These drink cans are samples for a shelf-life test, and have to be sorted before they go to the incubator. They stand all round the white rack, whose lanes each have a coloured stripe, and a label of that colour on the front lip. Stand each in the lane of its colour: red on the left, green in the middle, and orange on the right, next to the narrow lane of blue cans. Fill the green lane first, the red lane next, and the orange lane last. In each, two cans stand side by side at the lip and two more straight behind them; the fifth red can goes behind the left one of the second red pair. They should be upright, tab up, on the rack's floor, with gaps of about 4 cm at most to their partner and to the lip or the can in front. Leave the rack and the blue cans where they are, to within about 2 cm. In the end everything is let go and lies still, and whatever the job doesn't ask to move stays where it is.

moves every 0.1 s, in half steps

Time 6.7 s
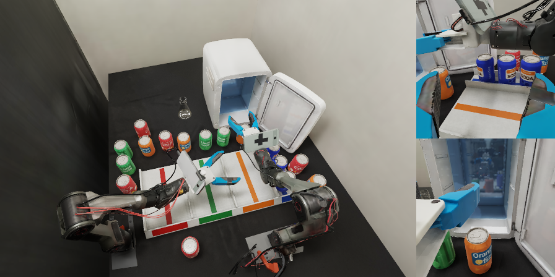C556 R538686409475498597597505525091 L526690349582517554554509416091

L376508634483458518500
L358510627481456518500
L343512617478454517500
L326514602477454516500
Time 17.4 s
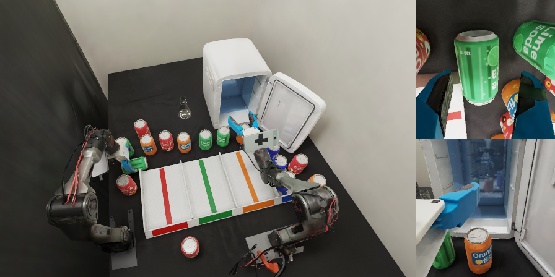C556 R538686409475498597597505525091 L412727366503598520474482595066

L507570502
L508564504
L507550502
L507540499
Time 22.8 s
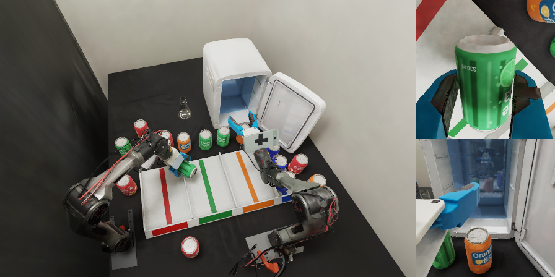C556 R538686409475498597597505525091 L477721356519597515553477582054

L583518489502522496490
L585520489502522496490
L583522489502520496490
L583526489504520495490
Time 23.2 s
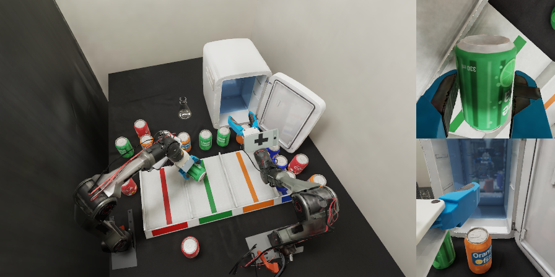C556 R538686409475498597597505525091 L488723354521597513561477575054

L581528488505520496490
L571538490503516498490
L561548493503514498490
L540550499503508498490
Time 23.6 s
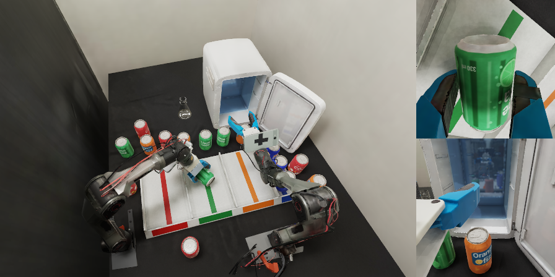C556 R538686409475498597597505525091 L498729352523597513567475570054

L525548503502506496490
L513544500
L507538499
L507526499499500498514
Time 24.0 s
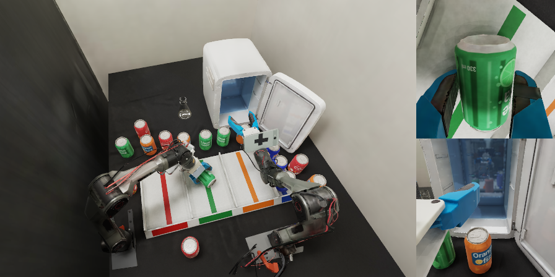C556 R538686409475498597597505525091 L499734352523596513569474568054

L509516498499500498513
L506508495499500498510
L498506491
L491488485
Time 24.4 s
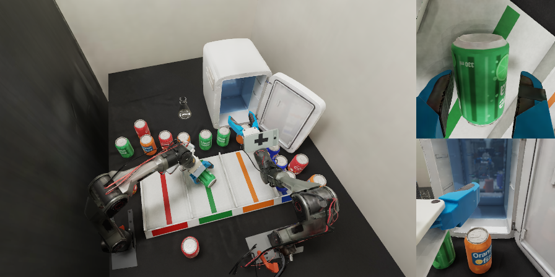C556 R538686409475498597597505525091 L500732353525596515568472568065

L484470482494500502500
L472438474492500503509
L463414468492500506509
L468442472492500506505
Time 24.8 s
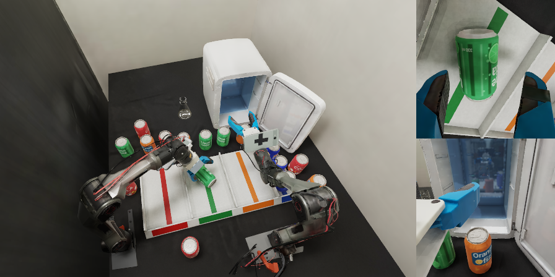C556 R538686409475498597597505525091 L498718352526595515568470567074

L477482477492500506500
L485516484492500506500
L486528485492500506500
L489526489492500506500
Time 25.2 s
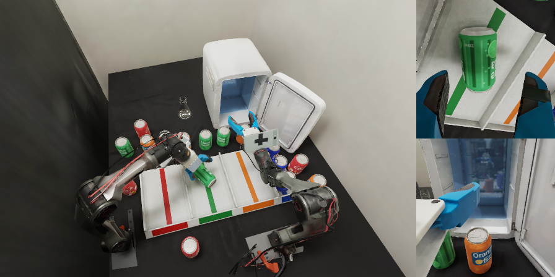C556 R538686409475498597597505525091 L497715351526595515568471567074

L489526489494500505500
L491522489494500505500
L495518491
L500510497
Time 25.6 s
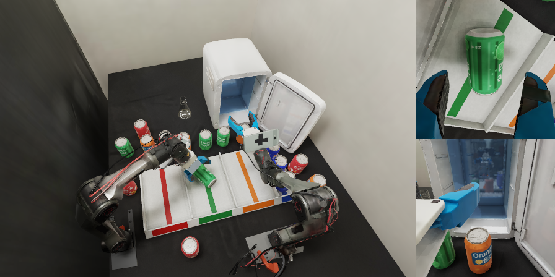C556 R538686409475498597597505525091 L495717350524596513569474568074

L502506499
hold
hold
hold
R490506487489498493490 L481478508510506503500
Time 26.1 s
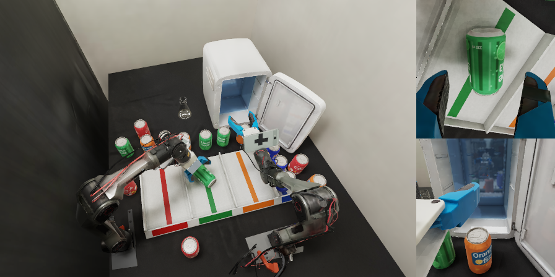C556 R538686409475499597597505525089 L495718350524596512569474568074

R480512478479494486490 L461458518519512505500
R481508479482494486495 L461460518519512505500
R479502476481494482500 L450454524523514507500
R472500471478492479500 L441456525525516509500
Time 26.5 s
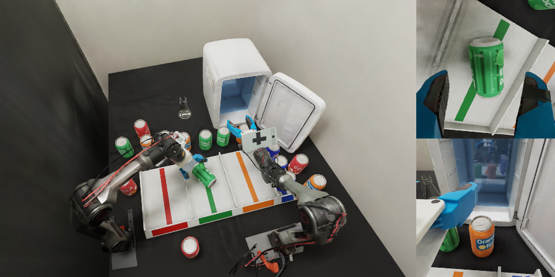C556 R535691405472514595596501528082 L490713352522596519573471561074

R468502462474488472500 L432460527525520513500
R469506460471488472500 L430464531527520515500
R473510458470486470500 L430470531523520517500
R473512455470484468500 L430476531522520518500
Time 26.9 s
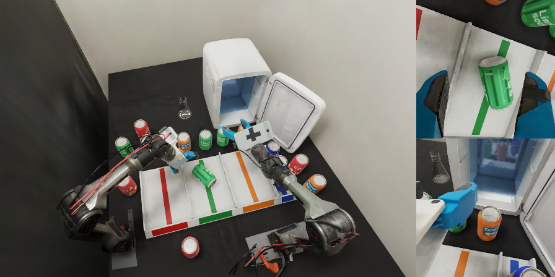C556 R530693398469535589593492536082 L479709356518595527581470550074

R474510454471482466500 L430478531520520520500
R477510454473478465500 L428480531519518518500
R480510455477476464500 L429480532518518519500
R479510456479474466500 L429480532518516519500
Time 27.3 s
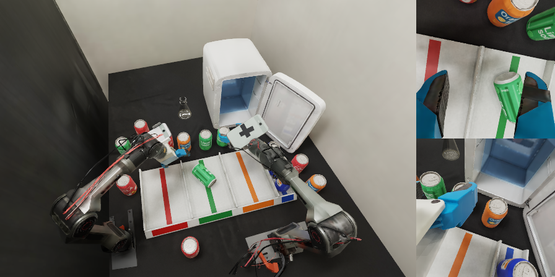C556 R526695391467553578585481549082 L468707360512594532588475540074

R483514458480472468500 L430480534516516521500
R485518461480468465500 L429480532515516519500
R486520463483466465500 L429478532513514517500
R486518463486466465500 L429478530513514517500
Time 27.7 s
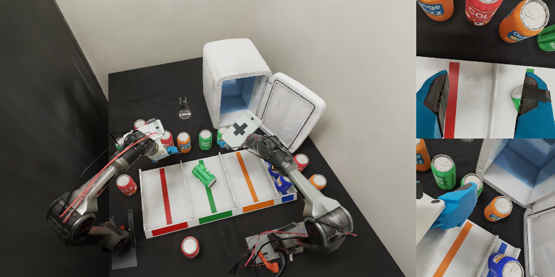C556 R523697385466567566571472565082 L458706364506593536593482533074

R489516466489464466500 L430476531513512517500
R489514466491462466500 L430474531513512517500
R491514469494462466500 L432474533514510515500
R491512469495462468500 L432472533514510515500
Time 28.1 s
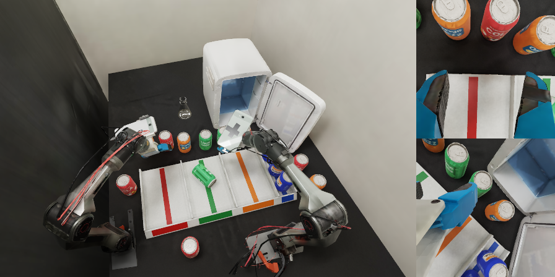C556 R521699380466576556550465579082 L447705368500592539595488528074

R491512472498460468500 L433472534513510513500
R495512474498460468500 L433470537514510512500
R496510475500458467500 L433468537514508512500
R499510476503458468500 L437466536516508511500
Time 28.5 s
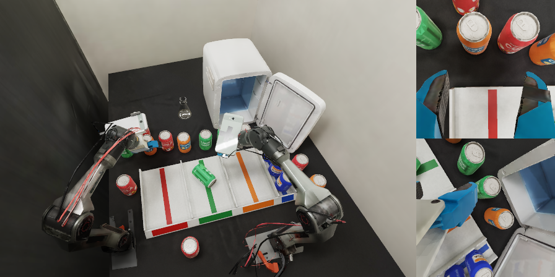C556 R519701376467581547526460588082 L435703372496591542597493524074

R500510477504458469500 L440466537517506509500
R501510479505458468500 L440464537517506509500
R500508480507458469500 L440464537516506508500
R501506482507456469500 L439466535515506509500
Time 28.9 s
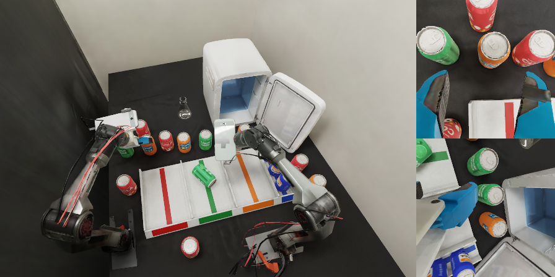C556 R518702372468585542499455589082 L424701376493589546597497522074

R502506483508456471500 L439466535516504508500
R504506482508456471500 L440462537516504508500
R504506482510456470500 L439460539518504507500
R502506483511456471500 L439460539516504508500
